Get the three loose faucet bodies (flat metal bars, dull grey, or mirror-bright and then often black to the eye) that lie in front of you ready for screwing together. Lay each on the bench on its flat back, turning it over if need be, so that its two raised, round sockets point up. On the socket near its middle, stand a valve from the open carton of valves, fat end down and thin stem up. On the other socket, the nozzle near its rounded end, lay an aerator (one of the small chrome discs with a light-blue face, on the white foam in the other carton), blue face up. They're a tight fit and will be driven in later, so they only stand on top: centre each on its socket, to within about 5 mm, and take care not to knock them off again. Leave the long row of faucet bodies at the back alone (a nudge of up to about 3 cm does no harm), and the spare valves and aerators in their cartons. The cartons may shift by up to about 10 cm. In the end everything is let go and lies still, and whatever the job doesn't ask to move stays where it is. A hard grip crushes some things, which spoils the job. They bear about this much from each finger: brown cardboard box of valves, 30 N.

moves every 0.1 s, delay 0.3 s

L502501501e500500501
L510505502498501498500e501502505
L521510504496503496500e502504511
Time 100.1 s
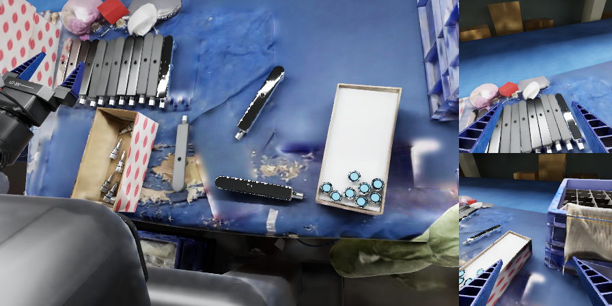C569 R558619278470528591595499532104e545570162 L377615339530524592595506468104e346625217

L531514506495505496500e503505516
L541519507494506495500e505506520
L550522506492506494500e507507524
L557524504491507495500e508507528
L563524501491509496500e509506531
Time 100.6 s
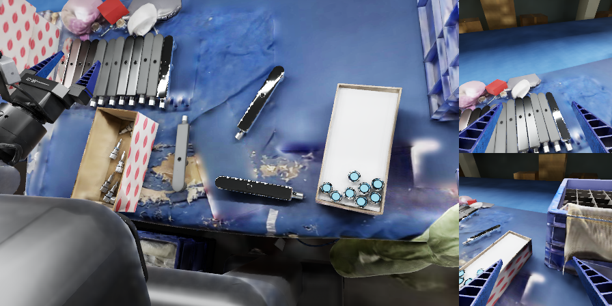C569 R558619278470528591595499532104e545570162 L387619340535528589593499463104e347626222

L568525498490509496500e511505533
L569525494489509498500e512503536
L569525489490509500500e513501536
L566524486491508502500e514499536
L563524481492508504500e515497535
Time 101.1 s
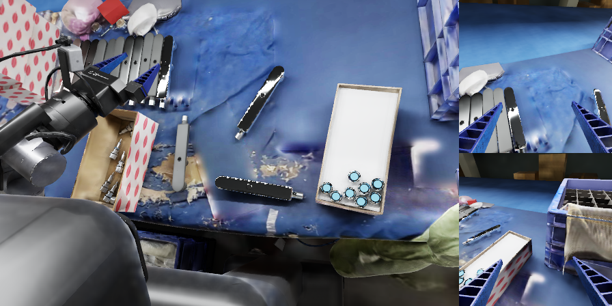C569 R558619278470528591595499532104e545570162 L417632340549540578587485453104e352629236

L557523480494507506500e515495534
L550523478495507507500e515493532
L543522478497506507500e514491530
L534521480498504508500e514490528
L527520482499504509500e514490526
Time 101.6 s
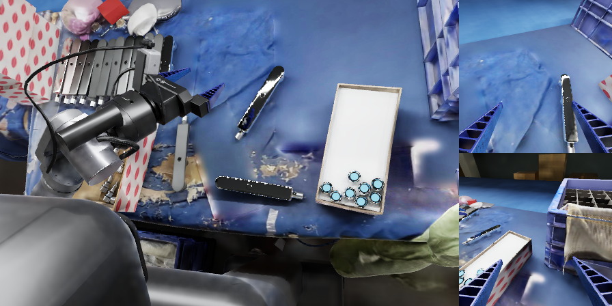C569 R558619278470528591595499532104e545570162 L448645331554554565582482446104e359628254

L521516485501503508500e513490522
L515514487502502507500e511490519
L511512489502502506500e509491516
L508510493502501505500e508492513
L505507496502500504500e506494510
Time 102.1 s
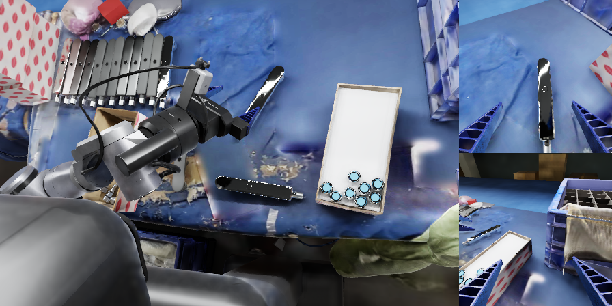C569 R558619278470528591595499532104e545570162 L462654322550562561581493441104e366623266

L502504497e503496505
Le501499502
hold
hold
hold
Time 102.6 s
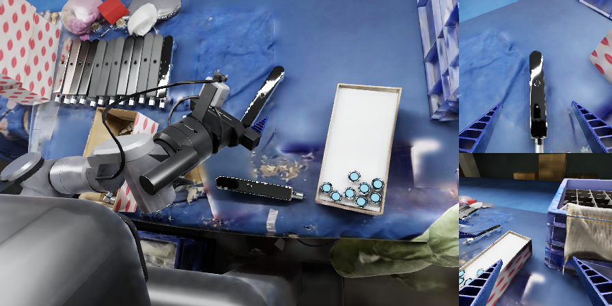C569 R558619278470528591595499532104e545570162 L465658319547563562580499440104e369620271

hold
L501501502501500500494
L502503503501500500494
L504507504500500500482
L506509506499500500485
L507511508499499500474
L508512508500499500481
L508513509500499500477
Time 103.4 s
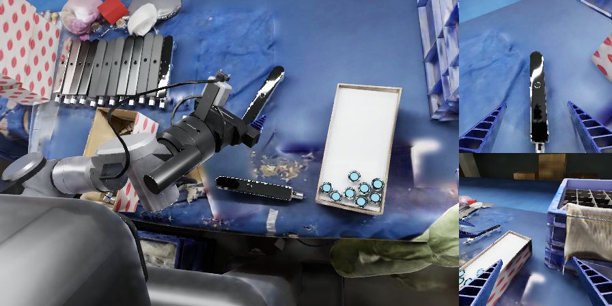C569 R558619278470528591595499532104e545570162 L466660320546563563580500440088e370621271

L508514510500499500486
L508513511500499500489
L508512510500500500495
L506509509
L504506506
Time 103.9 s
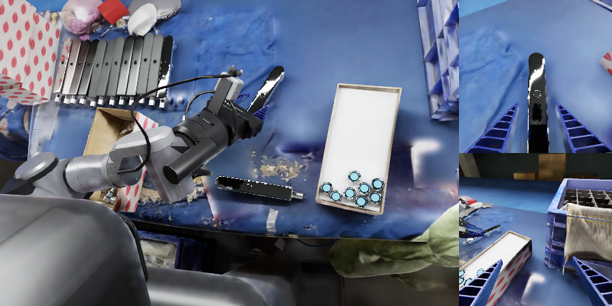C569 R558619278470528591595499532104e545570162 L470666325545563563581500442054e374623272

L503503503
L502501501
L501500500500500500460
L501500500500500500460
L501500500500500500463
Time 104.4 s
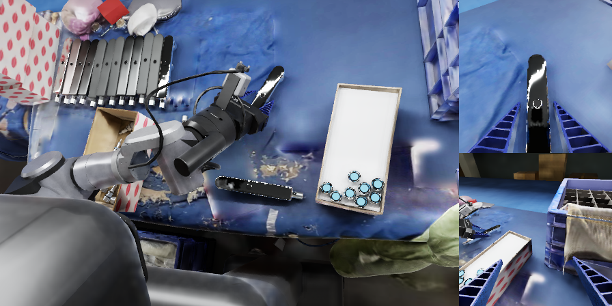C569 R558619278470528591595499532104e545570162 L472669328545563564581500442050e377623272

L501500500500500500471
L500500500500500500471
L500500500500500500471
L500493500
L500486500
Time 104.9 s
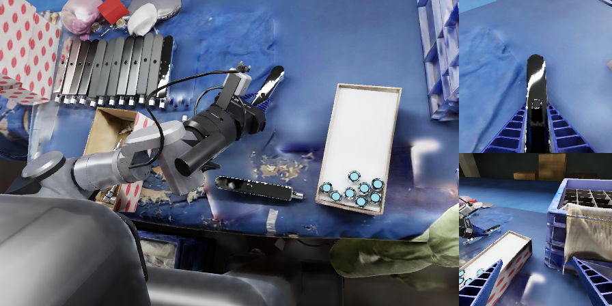C569 R558619278470528591595499532104e545570162 L472669328545562564581500442029e377623272

L501476501
L501471501
L501473502
L501477502
L500487501
L501494501
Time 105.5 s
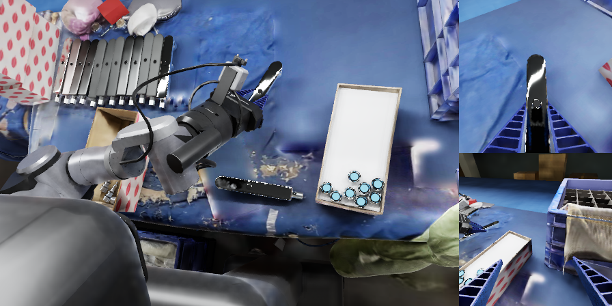C569 R558619278470528591595499532104e545570162 L472661328545563563581500442029e378621275

L500498501
L500498501
L500498501
L500498501
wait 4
L500501500498500499490e499499501
L501503498495498497490e499499501
L502505495491496494490e498499500
L504507491485494490490e497499500
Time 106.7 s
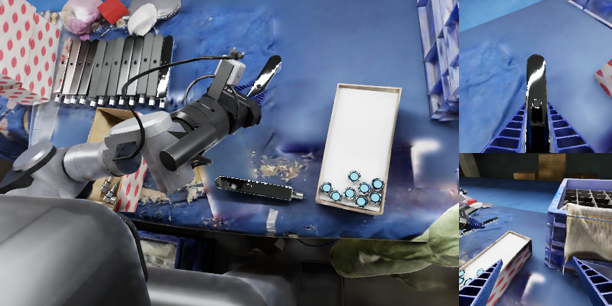C569 R558619278470528591595499532104e545570162 L473657328546563563581499442029e378619276

L505507490481492487490e495498500
L506506489478490484490e494498500
L507503487475488482490e494498499
L508498486472486481490e494498499
L510492486470485480490e495497500
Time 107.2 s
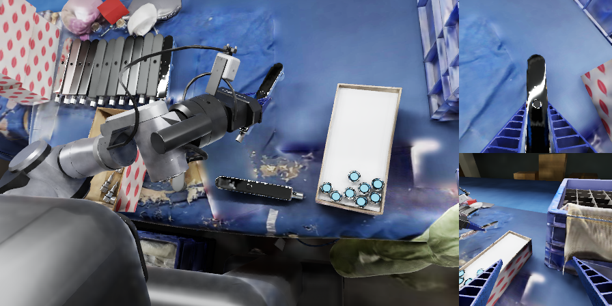C569 R558619278470528591595499532104e545570162 L475659324551569551584472454029e376618277

L512486488469485480490e494497500
L512480490469484479490e494497499
L511474493470484479490e493497499
L509471496470485480490e493497499
L508468499471486482490e495498499
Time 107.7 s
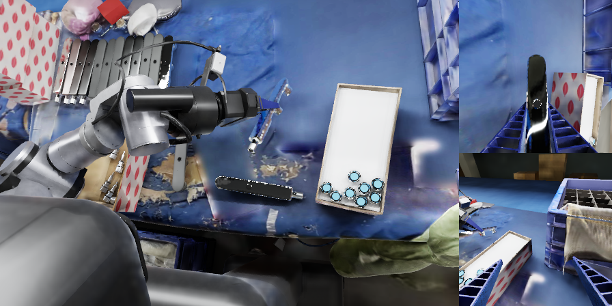C569 R558619278470528591595499532104e545570162 L480655315566570527573431502029e373616277

L507468502474487483490e495498499
L505470503478489485490e495498499
L502475503481491488490e495499499
L502480503486494491490e497499499
L501489503491496494490e498500499
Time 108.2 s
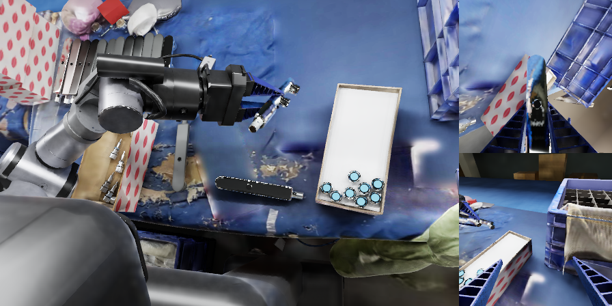C569 R558619278470528591595499532104e545570162 L485639313582556512542427555029e370615276

L500496502496498497490e499500499
hold
hold
hold
hold
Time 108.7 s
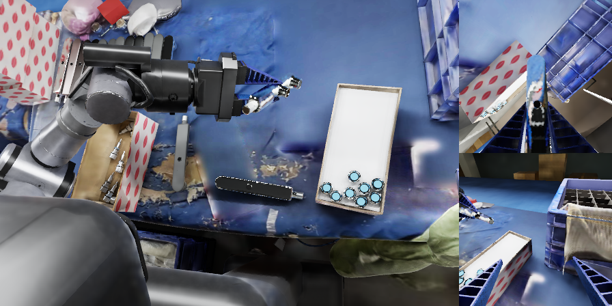C569 R558619278470528591595499532104e545570162 L486632314586549510530434569029e369614276

hold
hold
hold
R498500502500500502500e501501501
R492501507500500507500e505505504
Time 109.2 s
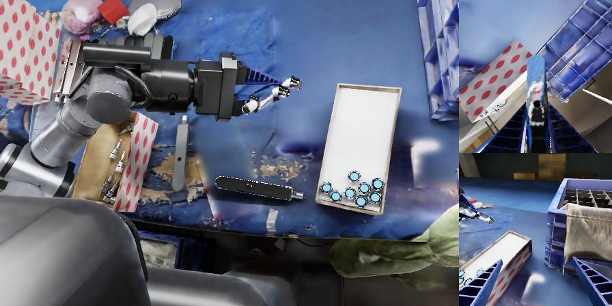C569 R558619278470528591595499532104e546570162 L486632314587549510529435570029e369614276

R482501514500499514500e511510508
R473500520500498521500e516514512
R465499524498497527500e520517517
R457499527496495532500e523519522
R451497528494494535500e525520527
R447497527490493536500e525519531
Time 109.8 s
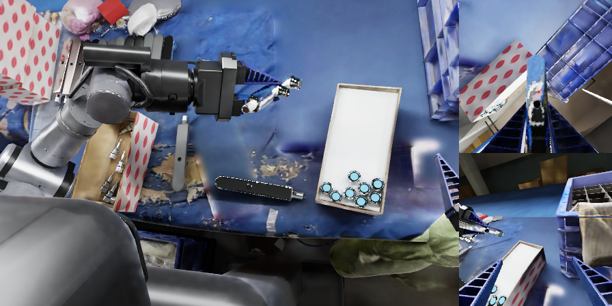C569 R550619284463520591592522533104e551574166 L486632314587549510529435570029e369614276

R443495525487490537500e525517536
R441494521483489537500e524514541
R442495517479488535500e522509542
R443496512477488532500e519505544
R447498509474488529500e516499545
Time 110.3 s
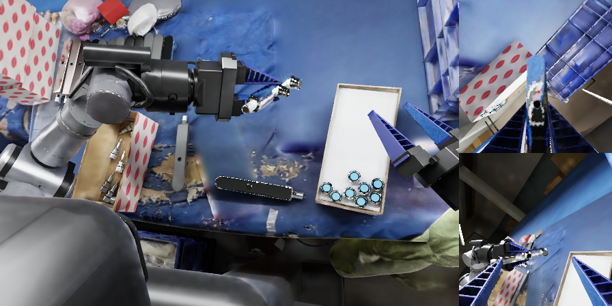C569 R524617298444504583553579532104e563583181 L486632314587549510529435570029e369614276

R453501505471488525500e513494544
R460503502471490521500e510490541
R467505500471492517500e507486537
R474508499471494514500e505483533
R482508500473497511500e502481528
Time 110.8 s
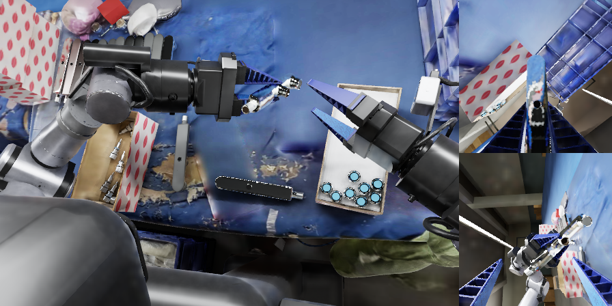C569 R498616304427504569497600492104e572583203 L486632314587549510529435570029e369614276

R488509500474499508500e501480523
R493509500477500506500e499481518
R497507501482501504500e499483514
R500506501485502503500e498485510
R501504501489502502500e499489507
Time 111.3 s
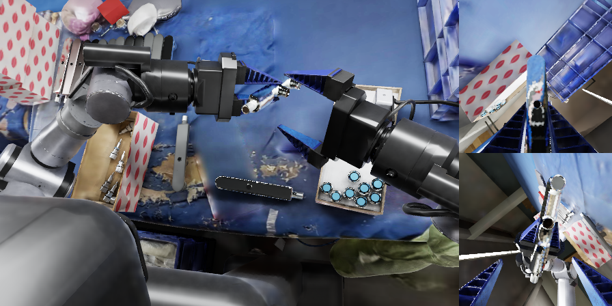C569 R488620304421518559476580444104e575574217 L486632314587549510529435570029e369614276

R501503500494501501500e499494504
Re500498502
hold
hold
hold
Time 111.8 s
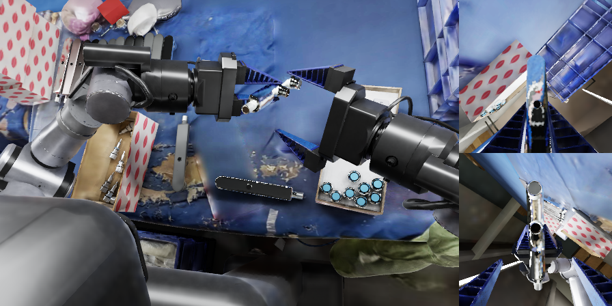C569 R488623305422526557471566430104e574568221 L486632314587549510529435570029e369614276

hold
R500500501500500500494
R500500501500500500494
R500500500500500500479
R500500500500500500482
R500500500500500500471
R499501501500500500479
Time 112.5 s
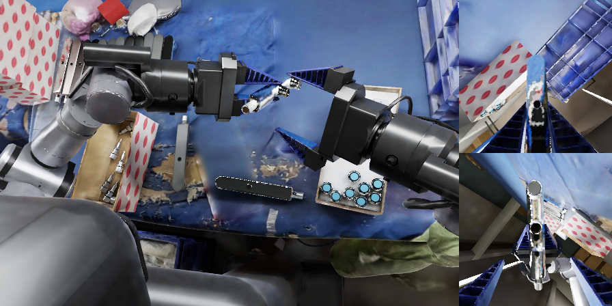C569 R488623305422526556471565430095e574568222 L486632314587549510529435570029e369614276

R496501503500500500478
R494501504500500500488
R494501504500500500494
R494501504
R496501503
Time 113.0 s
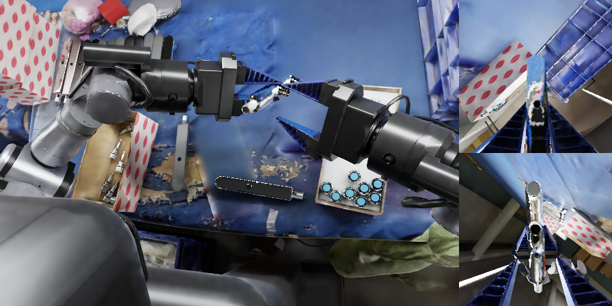C569 R487623306422526556471565430055e574570222 L486632314587549510529435570029e369614276

R496500502
R496501503
R496501503
R496501503
R497501503
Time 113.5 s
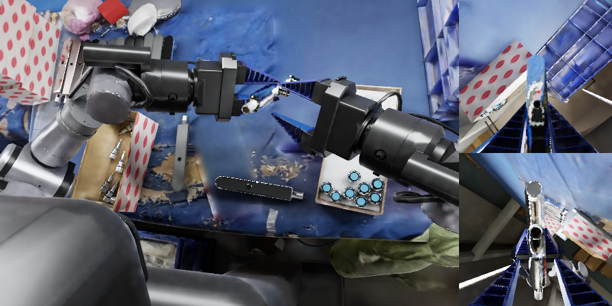C569 R485624307422526557471565430052e574573223 L486632314587549510529435570029e369614276

R497500502
R497500502
R497500502
R497500502
R497501502
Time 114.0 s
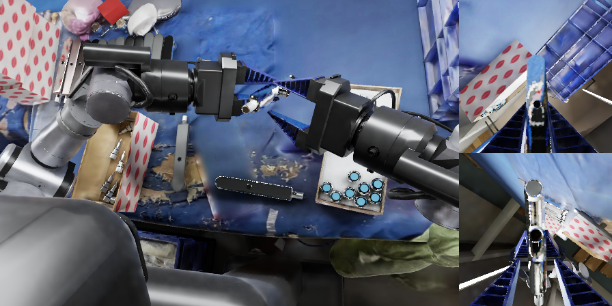C569 R483624308422526556471565430052e574575224 L486632314587549510529435570029e369614276

R497501502
R498500502
R498500502
R498501502
R498501502
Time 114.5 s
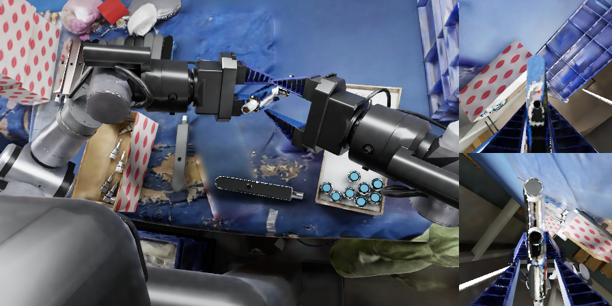C569 R481625309422526556471565430052e574577225 L486632314587549510529435570029e369614276

R498501502
R498500501500500500460
R499500501500500500460
R500499500500500500462
R500499500500500500472
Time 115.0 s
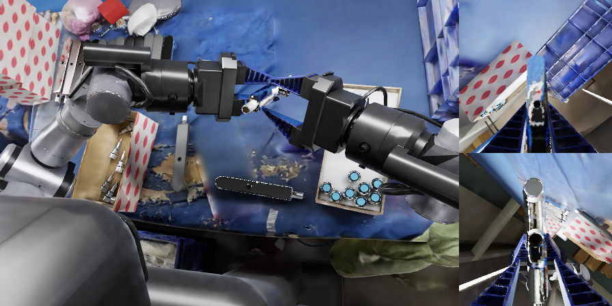C569 R481625310422526556471565430046e574578225 L486632314587549510529435570029e369614276

R500499500500500500472
R500499500500500500472
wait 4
L500500500500500500519
L500500500500500500519
L500500500500500500517
hold
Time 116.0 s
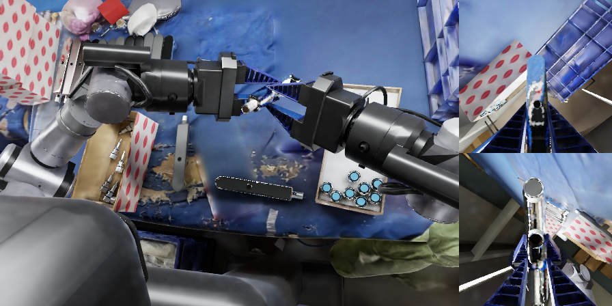C569 R481625310422526556471565430029e574578225 L486632314587549510529434570030e369614276

L495498499
L489495499
L482494498501502502500
L478495496502503504500
L475499496504505507500
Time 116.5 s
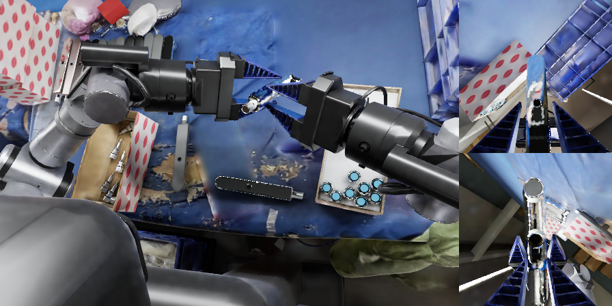C569 R481625310422526557471565430029e574578225 L485631314587549510529434570047e368614276

L474504494505508509500
L477509493506510512500
L479513492506510513500
L480516488506510514500
L480518486507510514500
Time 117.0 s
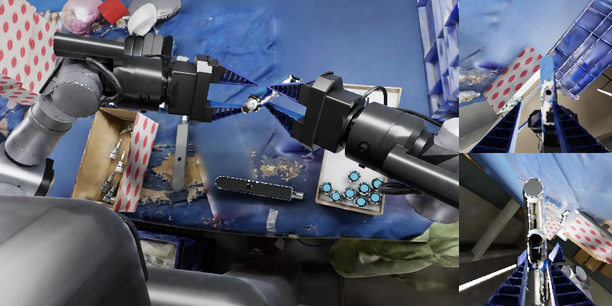C569 R481625310422526557471565430029e574578225 L473632312581558505543435562047e362608276

L480518482507511514500
L479518481507510515500
L478517480507510515500
L478516479506510515500
L477516479506509515500
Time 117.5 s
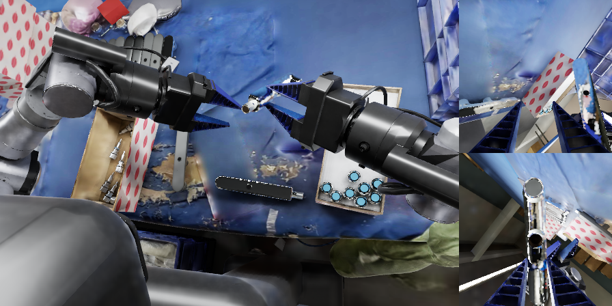C569 R481625310422526557471565430029e574578225 L462641306565576500568442544047e359602278

L477515480507509515500
L474515481507509515500
L473513483506509515500
L471511486506508516500
L470510489507508516500
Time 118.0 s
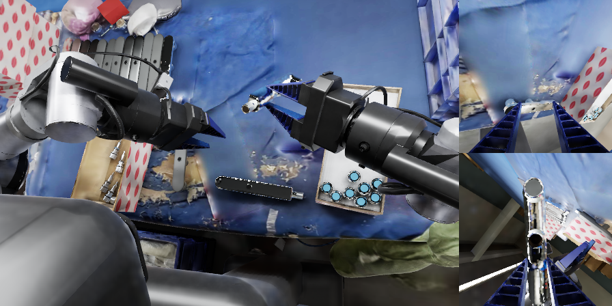C569 R481625310422526557471565430029e574578225 L449649296542591502588459525047e358596279

L470507493506507515500
L472505497504506513500
L478503500504505510500
L482502501503504508500
L485501501502503506500e498485502
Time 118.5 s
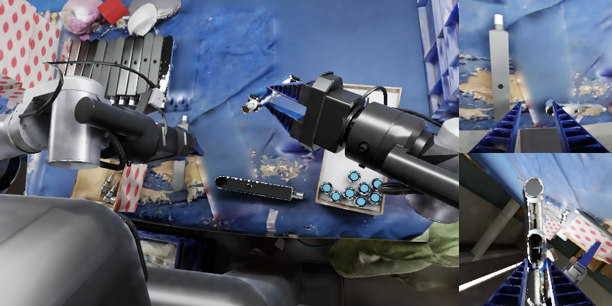C569 R481625310422526557471565430029e574578225 L434654291517598509598483509047e358591281

L487501502502502505500e497483502
L489501501502502504500
L492501500502501503500
L495500500
L495500501500501503500e501489502
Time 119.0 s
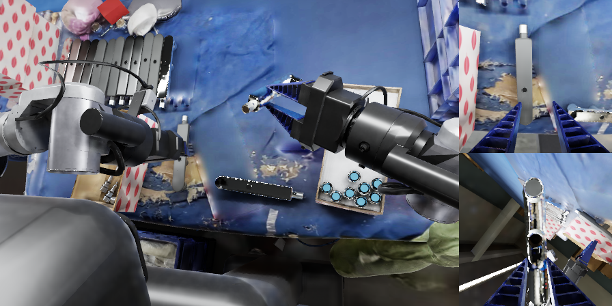C569 R481625310422526557471565430029e574578225 L426655292505599513600494503047e358586281

L493500502501501503500e501487502
L492500503501501503500
L494500501
L497500500
hold
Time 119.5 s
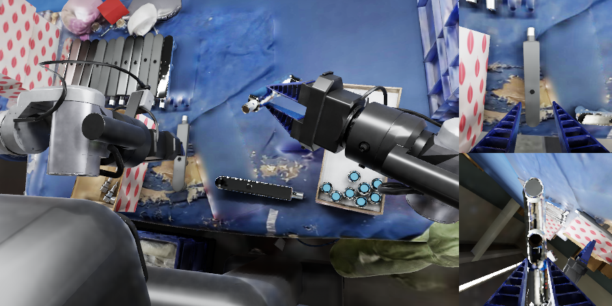C569 R481625310422526557471565430029e574578225 L423655293501599515600498502047e358583282

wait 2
R500501502501501500490e500503500
R500503507502502498490e500505502
R500506513503503496490e499506506
R500506519504503494490e498508509
R500510524504504492490e497510512
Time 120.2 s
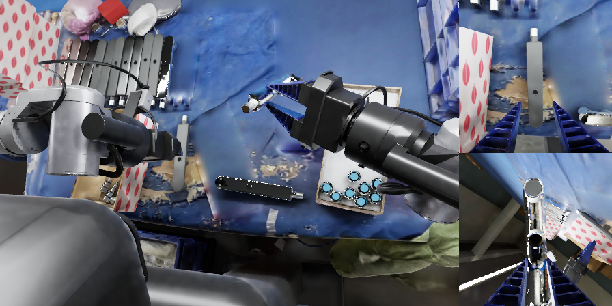C569 R481625311422526557471566431029e574579226 L422655293500599515600499501047e357582282

R498513526505504489490e496512516
R495516525505503487490e494512520
R492519524505501485490e493511524
R489523521504499482490e490510528
R486526516503496480490e488510530
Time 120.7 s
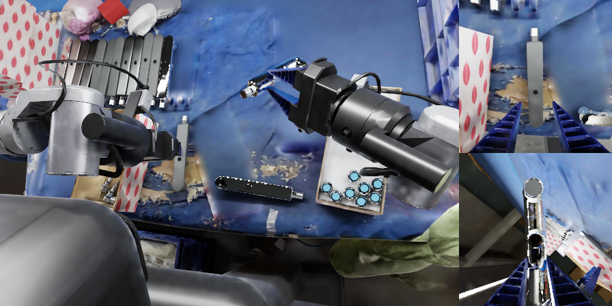C569 R480631321431533564477574437029e573584232 L422655293500599515600500501047e357582282

R482528509501493478490e486507532
R482530503501489475490e483502535
R482529496501485473490e481498536
R486529491500483472490e479494536
R490526486500480471490e477490535
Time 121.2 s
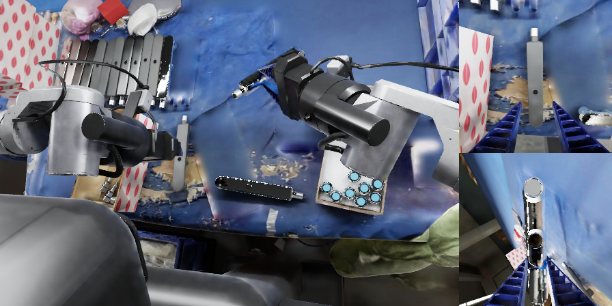C569 R474646329443554561511579440029e567588246 L421655293500599515600500501047e357582282

R497523484500478470490e476486533
R504519482499478470490e475483531
R510514482499477471490e475481527
R516509484499477472490e475480523
R520505487499480474490e476480520
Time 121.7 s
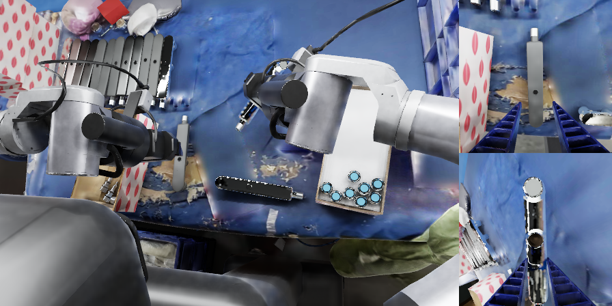C569 R470661321461582542568557454029e556584264 L421655293500599515600500501047e357582282

R522500489499482476490e478481516
R522497492498484479490e481482513
R519495495498487483490e484485509
R515495498499491488490e489489506
R509497499500495493490e493493503
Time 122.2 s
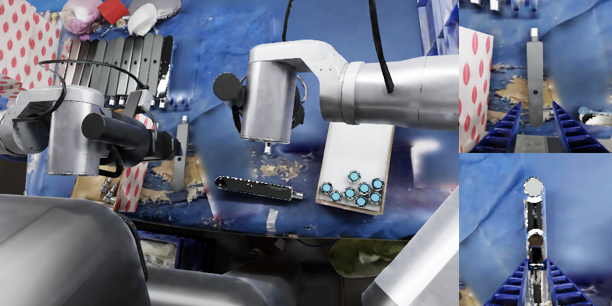C569 R478664312489595528598515485029e545575275 L421655293500599515600500501047e357582282

R505498501500498497490e497497502
R502499501
R501499502
R502499502
R501499502
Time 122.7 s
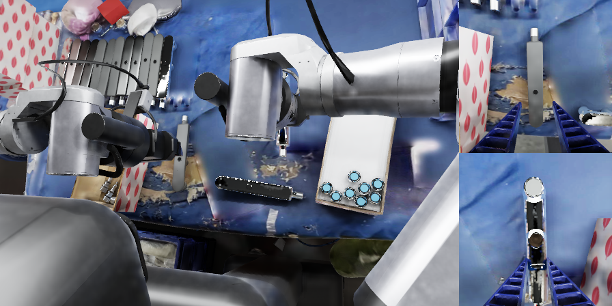C569 R483663310500597525600501497029e541571278 L421655293500599515600500501047e357582282

hold
hold
hold
hold
R500506500
R500512500
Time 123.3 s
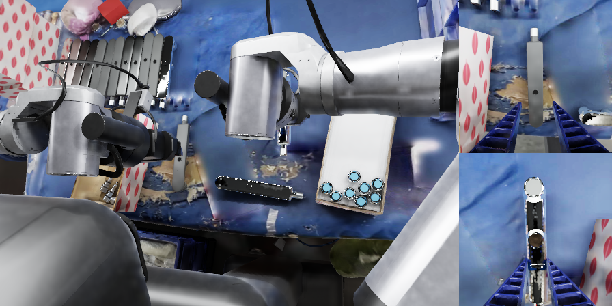C569 R484663311501597526600500496029e541571278 L421655293500599515600500501047e357582282

R501516498
R501517498
R501515499
R501511499
R501507499
R501504499500501500518
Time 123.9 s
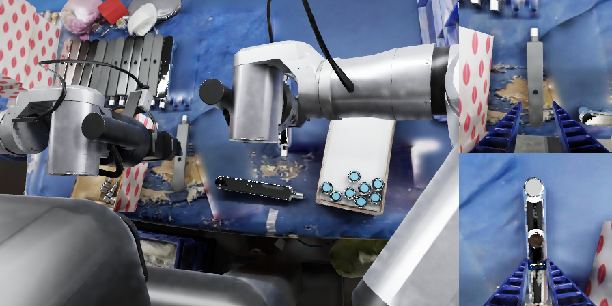C569 R483668311501597526600500497029e540574278 L421655293500599515600500501048e357582282

R501503499500501500518
R500502499500500500516
R500502498
R501502498
R501502498
